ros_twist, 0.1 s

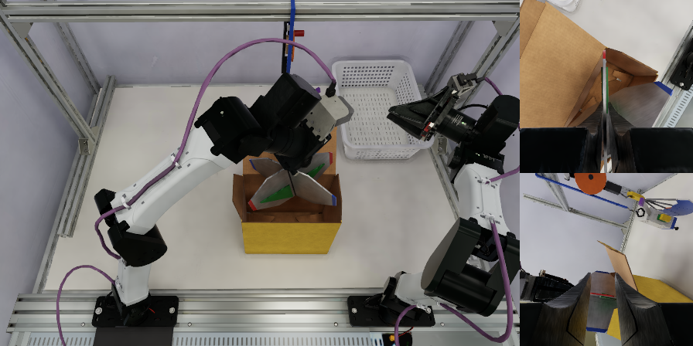R 347 -283 349, 63 78 0, 26 -21 -94, 26. L 231 -89 341, 34 -62 -71, -88 -48 0, 3. Camera -167 1 954, 51 1 -86, 0 -100 -1

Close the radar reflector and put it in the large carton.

right_twist: {linear: {x: 0.000, y: 0.000, z: 0.000}, angular: {x: 0.00, y: 0.00, z: 0.00}}
right_gripper: {position: 0.026}
left_twist: {linear: {x: 0.006, y: -0.011, z: -0.029}, angular: {x: 0.10, y: 0.05, z: 0.00}}
left_gripper: {position: 0.000}
